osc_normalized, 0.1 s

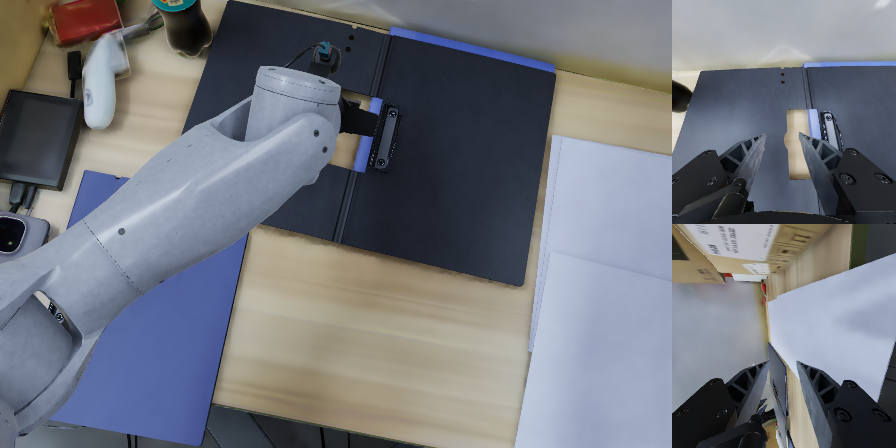R 166 -341 79, 93 -9 -35, -34 12 -93, 31. L 568 35 78, 55 -5 -83, -15 -99 -4, 39. Camera 142 -22 874, 33 3 -94, 10 -100 0

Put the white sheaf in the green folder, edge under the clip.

[-0.128, -0.013, -0.056, -0.028, -0.049, 0.049, 0.26, 0.000, 0.000, 0.000, 0.000, 0.000, 0.000, 0.08]
